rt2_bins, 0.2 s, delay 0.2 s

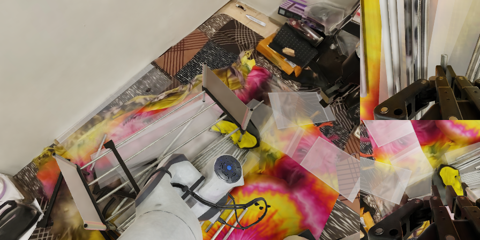R 346 -467 381, -1 -1 -100, 2 100 -1, 16. L 346 -137 20, 9 4 -100, 90 43 10, 8. Camera 242 11 890, 40 -20 -90, -44 -90 0

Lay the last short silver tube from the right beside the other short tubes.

0 128 128 128 128 128 128 209 124 126 141 128 128 128 255
